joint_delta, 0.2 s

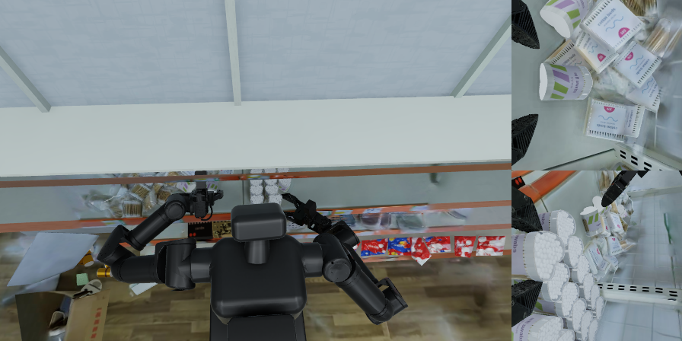R joints 37 -39 -1 -135 -24 10 23, 347 -109 77, 64 73 -26, 75 -66 -1, 53. L joints -16 60 -26 -138 112 37 77, 408 199 75, 62 -2 -79, -3 -100 0, 77. Camera -191 16 1289, 50 -3 -87, -5 -100 0

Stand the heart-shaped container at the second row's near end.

R498501501501500499500488 L500500500500501501501501
